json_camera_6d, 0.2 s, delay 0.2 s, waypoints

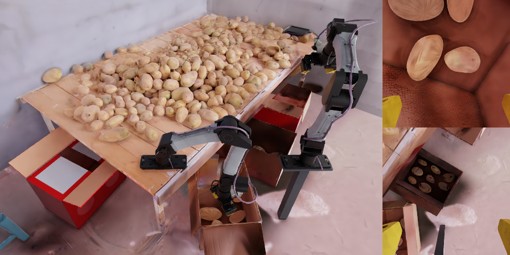R 548 -248 1145, 2 37 93, 100 -1 -1, 94. L 150 375 1279, -1 74 67, 46 60 -65, 94. Camera 1325, 0 -75 -66
{"right": {"position": [0.548, -0.248, 1.145], "rotation": [-0.008, -0.927, 0.374, 1.000, -0.013, -0.011], "gripper": 0.094}, "left": {"position": [0.150, 0.375, 1.279], "rotation": [0.886, -0.302, 0.352, 0.464, 0.597, -0.654], "gripper": 0.094}}

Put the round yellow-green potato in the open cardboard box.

{"right": {"position": [0.548, -0.248, 1.145], "rotation": [-0.007, -0.927, 0.375, 1.000, -0.013, -0.011], "gripper": 0.094}, "left": {"position": [0.150, 0.279, 1.207], "rotation": [0.888, -0.299, 0.349, 0.459, 0.599, -0.656], "gripper": 0.094}}
